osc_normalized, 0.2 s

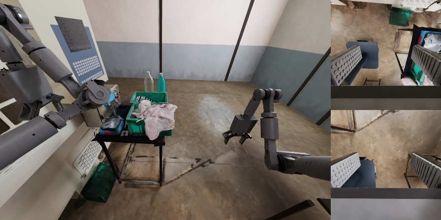R 496 -415 89, -1 -1 -100, 1 -100 1, 81. L 398 434 333, -1 0 -100, 100 4 -1, 81. Base. Camera 57 1 629, 82 -1 -57, 0 -100 2

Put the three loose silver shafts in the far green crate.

[0.000, 0.000, 0.000, 0.000, 0.000, 0.000, -1.00, 0.000, 0.000, 0.000, 0.000, 0.000, 0.000, -1.00, 0.043, -0.046, 0.000]
